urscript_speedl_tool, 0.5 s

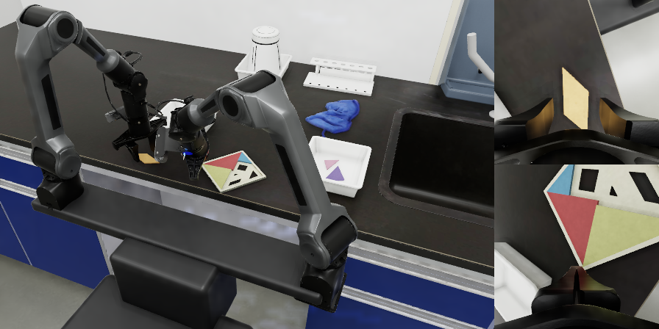R -121 684 898, 9 82 56, -6 57 -82, 0. L -285 705 945, 0 100 0, -69 0 -72, 52. Camera 730, 0 62 78, 100 0 0

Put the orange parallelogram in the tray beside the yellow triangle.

speedl(in_tool([-0.002, 0.014, 0.026, 0.00, 0.00, 0.00]), a=5) # right
rq_move(255) # right
speedl(in_tool([0.000, -0.001, 0.013, 0.00, 0.00, -0.01]), a=5) # left
rq_move(99) # left
